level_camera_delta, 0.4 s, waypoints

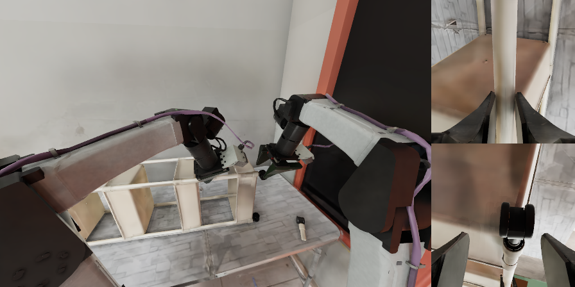R 165 287 430, -19 95 24, 14 27 -95, 60. L -36 295 396, 29 86 41, 12 40 -91, 15. Camera 557, -1 39 92, 100 3 0

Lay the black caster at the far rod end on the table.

R499523497491503498501 L500500500500500500485
